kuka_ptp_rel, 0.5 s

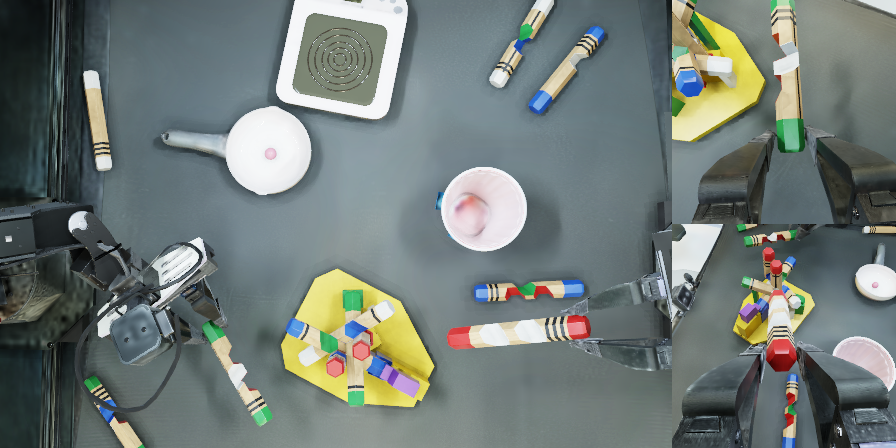R joints 7 -54 54 5 32 -4, -48 -196 259, -15 84 -53, 99 17 0, 22. L joints 17 -15 62 110 -47 -52, -68 193 91, -57 -48 -67, -56 82 -11, 21. Camera 7 -5 863, 7 6 -100, 0 -100 -6

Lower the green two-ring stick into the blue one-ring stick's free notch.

R: GRIP(0.0)
L: PTP_REL {A1 0.18, A2 0.11, A3 -0.06, A4 0.00, A5 -0.09, A6 0.12}
L: GRIP(0.0)
